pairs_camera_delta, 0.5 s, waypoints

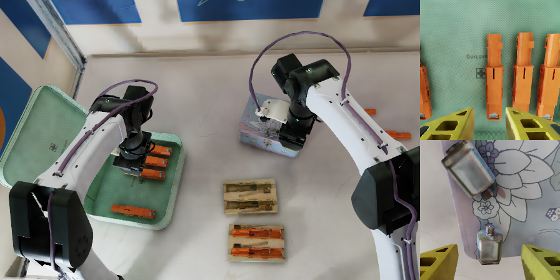R 221 -14 841, 12 42 90, 42 -85 33, 49. L -190 60 847, -9 45 89, 19 -87 46, 24. Camera 856, -10 -45 -89

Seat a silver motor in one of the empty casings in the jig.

R: position x=+0 y=+1 z=+2 grip=-1 | L: position x=+1 y=+1 z=+2 rotation rx=-0.1 ry=+0.2 rz=+0.0 grip=-1
